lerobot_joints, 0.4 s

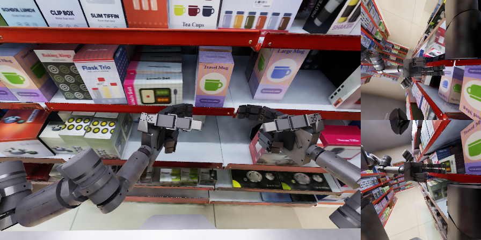R joints 96 -62 49 112 -20 -37 -43, 372 -250 134, -19 98 7, -43 -14 89, 162, tips -100 4 163, -212 -170 115, -193 -197 114, -52 -80 41, -35 -101 42. L joints -125 -97 -25 99 26 -74 37, 372 -52 138, -18 -98 6, 50 -15 -86, 168, tips -105 4 160, -205 187 108, -182 211 108, -47 84 40, -29 104 40. Torso joints 15. Base. Camera 35 -1 560, 66 -2 -75, -1 -100 1
{"right_j1.pos": 95.6, "right_j2.pos": -61.5, "right_j3.pos": 49.1, "right_j4.pos": 112.2, "right_j5.pos": -20.3, "right_j6.pos": -36.8, "right_j7.pos": -42.8, "right_grip.pos": 100, "right_thumb_x.pos": -100.3, "right_thumb_y.pos": 4.4, "right_thumb_z.pos": 163.1, "right_index_x.pos": -212.3, "right_index_y.pos": -169.6, "right_index_z.pos": 115.4, "right_middle_x.pos": -193.3, "right_middle_y.pos": -197.1, "right_middle_z.pos": 113.7, "right_ring_x.pos": -51.5, "right_ring_y.pos": -80.0, "right_ring_z.pos": 40.8, "right_little_x.pos": -34.5, "right_little_y.pos": -101.0, "right_little_z.pos": 41.5, "left_j1.pos": -124.6, "left_j2.pos": -96.6, "left_j3.pos": -25.0, "left_j4.pos": 99.0, "left_j5.pos": 26.1, "left_j6.pos": -74.2, "left_j7.pos": 37.4, "left_grip.pos": 100, "left_thumb_x.pos": -104.8, "left_thumb_y.pos": 3.6, "left_thumb_z.pos": 160.3, "left_index_x.pos": -205.0, "left_index_y.pos": 186.8, "left_index_z.pos": 107.8, "left_middle_x.pos": -182.4, "left_middle_y.pos": 211.1, "left_middle_z.pos": 107.9, "left_ring_x.pos": -47.0, "left_ring_y.pos": 83.8, "left_ring_z.pos": 39.8, "left_little_x.pos": -28.6, "left_little_y.pos": 103.5, "left_little_z.pos": 39.9, "t1.pos": 14.9, "forward.pos": 0.0, "left.pos": 0.0, "turn_left.pos": 0.0}

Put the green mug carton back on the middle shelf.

{"done": true}
